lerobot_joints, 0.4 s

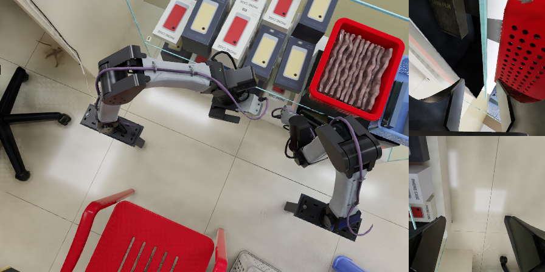R joints 124 113 78 -38 10 29, -214 -62 30, -2 33 -94, 100 7 0, 86. L joints -137 130 31 55 45 -58, -330 289 -62, -85 18 -50, -50 5 87, 43. Camera 63 -20 975, -16 -7 -99, -39 92 0
{"right_j1.pos": 124.2, "right_j2.pos": 113.4, "right_j3.pos": 78.3, "right_j4.pos": -38.3, "right_j5.pos": 9.7, "right_j6.pos": 28.6, "right_grip.pos": 99, "left_j1.pos": -137.4, "left_j2.pos": 129.8, "left_j3.pos": 30.6, "left_j4.pos": 54.6, "left_j5.pos": 45.2, "left_j6.pos": -58.2, "left_grip.pos": 49}

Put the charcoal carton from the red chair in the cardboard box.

{"right_j1.pos": 124.2, "right_j2.pos": 113.4, "right_j3.pos": 78.3, "right_j4.pos": -38.3, "right_j5.pos": 9.7, "right_j6.pos": 28.6, "right_grip.pos": 100, "left_j1.pos": -134.0, "left_j2.pos": 119.6, "left_j3.pos": 30.5, "left_j4.pos": 28.1, "left_j5.pos": 45.4, "left_j6.pos": -49.8, "left_grip.pos": 48}
